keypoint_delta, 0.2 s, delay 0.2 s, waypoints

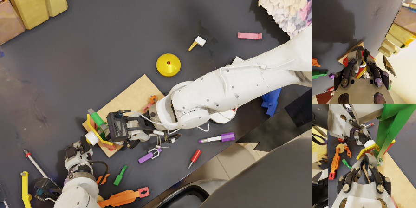R -124 915 151, -85 46 -28, -26 10 96, 0. L -214 927 137, -23 68 69, -45 -71 55, 0. Camera 1001, 0 96 27, 100 0 0

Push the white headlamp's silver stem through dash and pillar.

R512498508499500501499500501 L495497492497500499498500499
